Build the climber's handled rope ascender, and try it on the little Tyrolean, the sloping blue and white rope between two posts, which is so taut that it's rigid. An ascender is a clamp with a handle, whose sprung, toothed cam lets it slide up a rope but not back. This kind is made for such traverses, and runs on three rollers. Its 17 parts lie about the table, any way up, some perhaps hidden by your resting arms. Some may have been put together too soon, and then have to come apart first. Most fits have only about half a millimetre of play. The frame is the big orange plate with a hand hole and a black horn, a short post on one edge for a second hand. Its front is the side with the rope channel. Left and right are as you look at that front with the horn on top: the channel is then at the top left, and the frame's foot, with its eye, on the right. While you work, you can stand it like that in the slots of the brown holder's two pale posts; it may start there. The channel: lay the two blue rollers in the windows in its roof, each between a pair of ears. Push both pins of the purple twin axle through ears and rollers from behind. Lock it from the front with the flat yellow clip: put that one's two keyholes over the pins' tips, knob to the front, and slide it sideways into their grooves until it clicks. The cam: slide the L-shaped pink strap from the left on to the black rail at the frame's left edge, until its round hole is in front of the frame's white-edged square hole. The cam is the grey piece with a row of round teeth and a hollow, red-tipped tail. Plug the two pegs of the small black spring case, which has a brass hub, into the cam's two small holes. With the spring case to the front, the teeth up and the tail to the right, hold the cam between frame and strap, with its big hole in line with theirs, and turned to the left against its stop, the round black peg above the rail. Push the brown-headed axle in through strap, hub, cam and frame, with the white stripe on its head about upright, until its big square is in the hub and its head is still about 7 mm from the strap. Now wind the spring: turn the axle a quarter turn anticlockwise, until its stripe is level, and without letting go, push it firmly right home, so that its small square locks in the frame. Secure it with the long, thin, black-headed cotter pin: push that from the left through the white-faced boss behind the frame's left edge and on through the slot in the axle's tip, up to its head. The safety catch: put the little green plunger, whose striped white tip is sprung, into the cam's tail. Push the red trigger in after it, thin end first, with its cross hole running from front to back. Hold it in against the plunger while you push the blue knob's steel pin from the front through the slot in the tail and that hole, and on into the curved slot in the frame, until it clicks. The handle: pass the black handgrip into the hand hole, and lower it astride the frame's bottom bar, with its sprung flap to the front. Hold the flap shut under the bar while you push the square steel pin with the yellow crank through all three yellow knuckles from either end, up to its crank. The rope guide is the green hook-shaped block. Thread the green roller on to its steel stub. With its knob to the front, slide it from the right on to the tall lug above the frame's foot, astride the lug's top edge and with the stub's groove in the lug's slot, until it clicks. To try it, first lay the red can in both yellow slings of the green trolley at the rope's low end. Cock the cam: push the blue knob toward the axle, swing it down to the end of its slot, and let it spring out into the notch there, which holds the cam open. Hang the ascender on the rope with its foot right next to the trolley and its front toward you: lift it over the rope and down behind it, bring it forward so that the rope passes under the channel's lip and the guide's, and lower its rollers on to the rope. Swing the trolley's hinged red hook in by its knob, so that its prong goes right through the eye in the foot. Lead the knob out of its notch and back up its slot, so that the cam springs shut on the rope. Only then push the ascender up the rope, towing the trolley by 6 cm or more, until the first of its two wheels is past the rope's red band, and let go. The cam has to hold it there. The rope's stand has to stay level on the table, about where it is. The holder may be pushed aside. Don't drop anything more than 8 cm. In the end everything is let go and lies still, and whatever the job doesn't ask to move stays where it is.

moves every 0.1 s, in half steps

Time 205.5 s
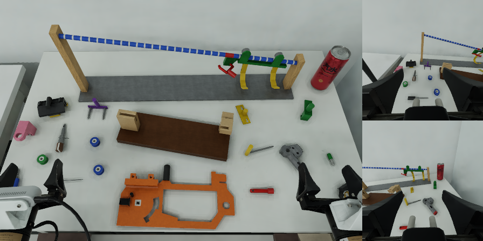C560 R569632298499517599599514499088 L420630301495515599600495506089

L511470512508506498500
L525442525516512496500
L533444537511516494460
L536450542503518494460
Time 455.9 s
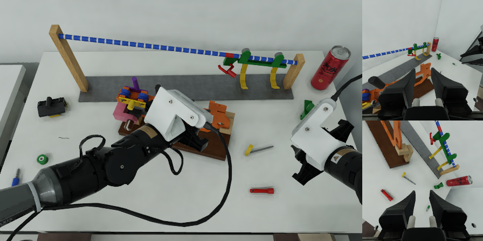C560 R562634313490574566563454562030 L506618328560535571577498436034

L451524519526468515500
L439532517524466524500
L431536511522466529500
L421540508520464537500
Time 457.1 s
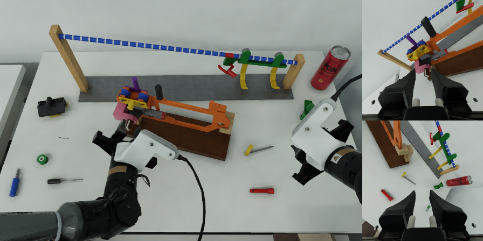C560 R562634313490574566563454562030 L466637327492533594574565484034

L473548514501498527500
L485544519502500517500
L492538520504500512500
L498524513504502507500
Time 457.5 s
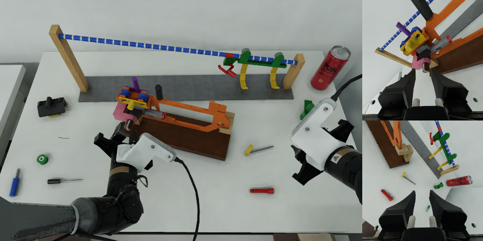C560 R562634313490574566563454562030 L463644329487533593569571484034

L499512507503502505500
L499504503
hold
hold
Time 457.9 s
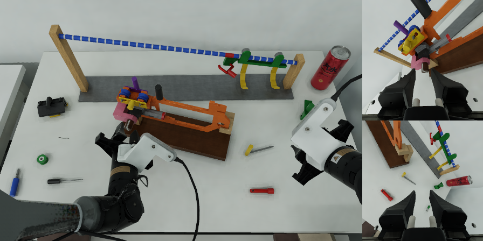C560 R562634313490574566563454562030 L463645330487533593569571484034

L500506509
L499508514
L498508517500502500500
L499508516
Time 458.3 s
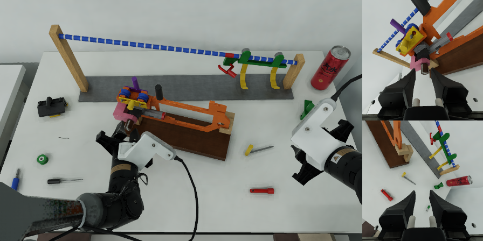C560 R562634313490574566563454562030 L463646332487533594568572484034

L500508513
L500506513
L500504513
L499502512
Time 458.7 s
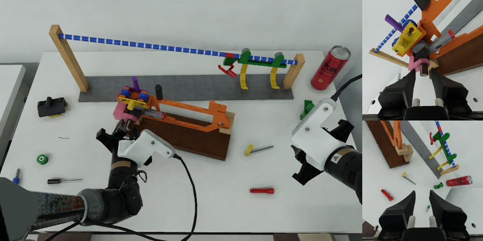C560 R562634313490574566563454562030 L462648334488534593567572483034

L502500508
L502498504
L502496504
L502496504
L501496502
